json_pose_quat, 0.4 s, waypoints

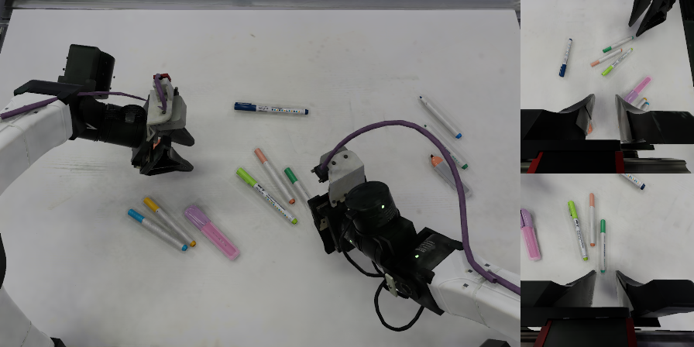R 263 -110 46, 64 39 -66, 52 -86 0, 36. L 352 129 104, 3 -87 -50, -100 -5 2, 46. Camera 4 1 802, 41 1 -91, 1 -100 -1
{"right": {"position": [0.263, -0.110, 0.046], "rotation": [0.109, -0.878, -0.246, -0.395], "gripper": 0.036}, "left": {"position": [0.352, 0.129, 0.104], "rotation": [0.352, 0.629, -0.593, 0.358], "gripper": 0.046}}

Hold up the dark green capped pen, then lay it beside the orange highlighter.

{"right": {"position": [0.277, -0.096, 0.063], "rotation": [0.115, -0.866, -0.239, -0.423], "gripper": 0.037}}
